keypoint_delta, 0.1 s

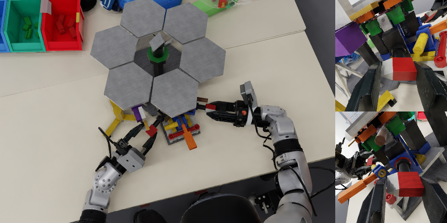R 115 848 281, -99 2 14, 12 60 79, 35. L -49 846 225, 63 0 77, 69 45 -56, 35. Camera 929, 0 95 31, 100 0 0

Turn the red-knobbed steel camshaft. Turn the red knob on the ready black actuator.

R500500501502493513499500494 L501499499491507508505495496
